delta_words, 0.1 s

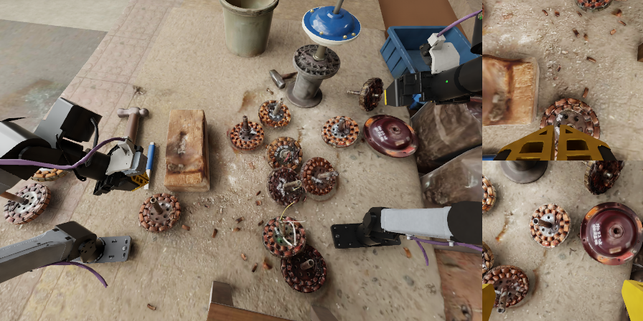R 419 396 380, -2 88 48, 100 -2 8, 93. L -224 499 199, 66 75 -1, 5 -6 -100, 0. Camera 716, 2 89 46, 100 -2 0

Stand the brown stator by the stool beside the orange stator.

R right 0 L left 9 down 10 near 5 tipnear 1 tipleft 1 open 41
